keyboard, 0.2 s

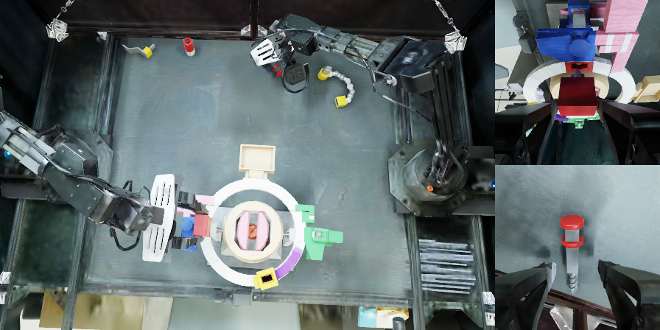R 62 982 596, -10 98 17, -88 -1 -48, 43. L -90 737 86, 53 85 -3, 8 -2 100, 40. Camera 1008, 0 96 27, 100 0 0

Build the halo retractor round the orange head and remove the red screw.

L> x39
